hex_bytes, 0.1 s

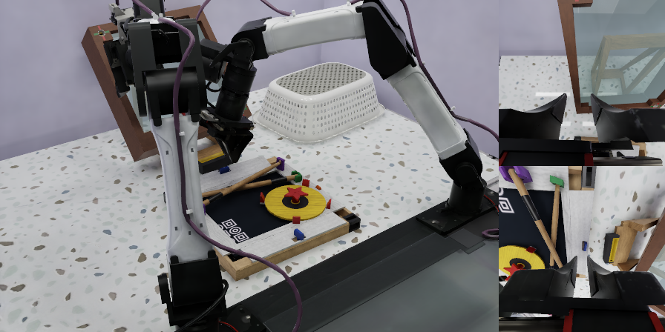R -44 575 1025, -30 95 -12, -57 -8 81, 22. L -251 461 1113, -50 54 68, 81 0 59, 51. Camera 654, 0 51 86, 100 0 0

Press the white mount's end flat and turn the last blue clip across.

8188288077FE80B804BEE7FC7FF8078067F17FC650
